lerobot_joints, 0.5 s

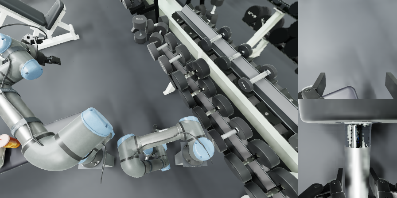R joints 14 -186 -120 36 90 120, 55 -34 53, 0 0 -100, -29 -96 0, 40. L joints -44 -73 -101 -76 71 40, 469 518 920, 46 -1 -89, 3 -100 2, 87. Camera -123 -35 1574, 47 -1 -88, -2 -100 0
{"right_j1.pos": 14.0, "right_j2.pos": -186.3, "right_j3.pos": -119.9, "right_j4.pos": 36.4, "right_j5.pos": 89.7, "right_j6.pos": 120.2, "right_grip.pos": 46, "left_j1.pos": -44.1, "left_j2.pos": -73.5, "left_j3.pos": -101.1, "left_j4.pos": -75.8, "left_j5.pos": 70.8, "left_j6.pos": 39.5, "left_grip.pos": 100}

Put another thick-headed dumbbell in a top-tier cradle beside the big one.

{"right_j1.pos": 14.1, "right_j2.pos": -186.5, "right_j3.pos": -120.1, "right_j4.pos": 36.6, "right_j5.pos": 89.7, "right_j6.pos": 120.3, "right_grip.pos": 33, "left_j1.pos": -44.1, "left_j2.pos": -73.5, "left_j3.pos": -101.1, "left_j4.pos": -75.8, "left_j5.pos": 70.8, "left_j6.pos": 39.5, "left_grip.pos": 100}
